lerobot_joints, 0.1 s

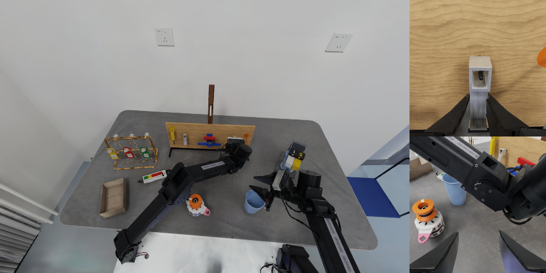R joints -3 47 38 -31 -57 -36, 232 -171 223, 45 80 -38, 87 -49 -1, 39. L joints -49 146 119 0 -48 -20, 518 -114 115, 94 2 -33, 2 -100 0, 16. Camera -101 2 845, 67 4 -75, 7 -100 1
{"right_j1.pos": -3.4, "right_j2.pos": 47.4, "right_j3.pos": 38.4, "right_j4.pos": -30.9, "right_j5.pos": -56.9, "right_j6.pos": -36.2, "right_grip.pos": 43, "left_j1.pos": -49.3, "left_j2.pos": 145.9, "left_j3.pos": 118.8, "left_j4.pos": 0.2, "left_j5.pos": -47.7, "left_j6.pos": -20.4, "left_grip.pos": 17}

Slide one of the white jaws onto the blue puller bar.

{"right_j1.pos": -3.4, "right_j2.pos": 47.4, "right_j3.pos": 38.4, "right_j4.pos": -30.9, "right_j5.pos": -56.9, "right_j6.pos": -36.2, "right_grip.pos": 42, "left_j1.pos": -49.3, "left_j2.pos": 145.9, "left_j3.pos": 119.0, "left_j4.pos": -0.2, "left_j5.pos": -47.6, "left_j6.pos": -20.4, "left_grip.pos": 0}
